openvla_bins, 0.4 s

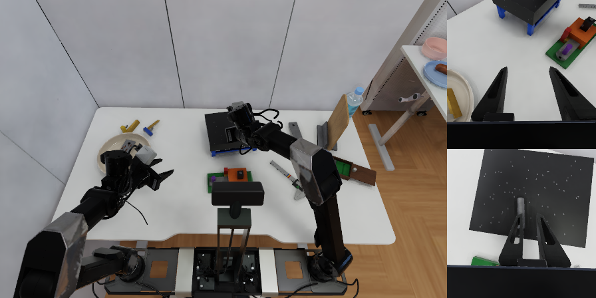R 45 -71 909, -23 -19 95, 95 -24 18, 20. L -193 57 802, 56 -26 78, 75 56 -35, 58. Camera 853, 1 -55 -83

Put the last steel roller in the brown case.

120 128 131 128 125 124 50 128 128 128 128 128 128 155
